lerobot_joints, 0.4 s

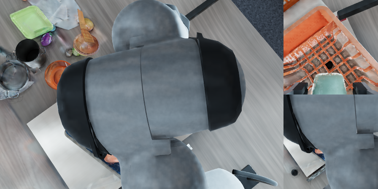R joints -9 23 -24 -153 99 162 -62, 246 -233 114, 20 5 -98, -34 -93 -12, 58. Camera 130 -9 1122, 14 -11 -98, -60 -80 0
{"j1.pos": -8.8, "j2.pos": 22.9, "j3.pos": -24.0, "j4.pos": -153.2, "j5.pos": 98.6, "j6.pos": 162.4, "j7.pos": -62.3, "grip.pos": 75}

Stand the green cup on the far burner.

{"j1.pos": -9.5, "j2.pos": 26.0, "j3.pos": -23.5, "j4.pos": -151.3, "j5.pos": 101.7, "j6.pos": 160.2, "j7.pos": -65.2, "grip.pos": 75}
